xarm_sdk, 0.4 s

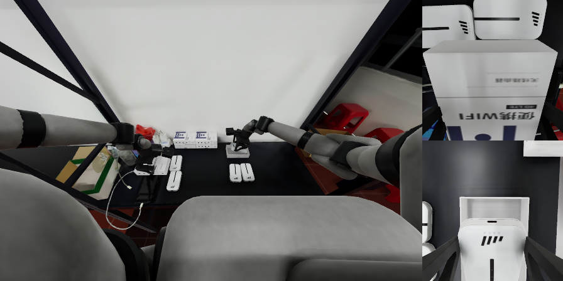R 540 -90 71, -1 37 -93, 100 1 -1, 63. L 375 328 125, 1 0 -100, -100 -1 -1, 86. Base. Camera 62 62 609, 70 0 -72, 0 -100 0
right.set_servo_cartesian([540.4, -89.6, 71.4, -179.3, -21.9, 90.3])
right.set_gripper_position(593)
left.set_servo_cartesian([374.6, 328.4, 125.3, -179.6, -0.1, -89.5])
left.set_gripper_position(808)
base.move(0.0, 0.0, 0.0)

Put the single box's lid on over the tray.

right.set_servo_cartesian([541.4, -88.8, 59.6, -179.6, -21.9, 90.3])
right.set_gripper_position(544)
left.set_servo_cartesian([374.7, 328.3, 125.4, -179.5, -0.1, -89.5])
left.set_gripper_position(756)
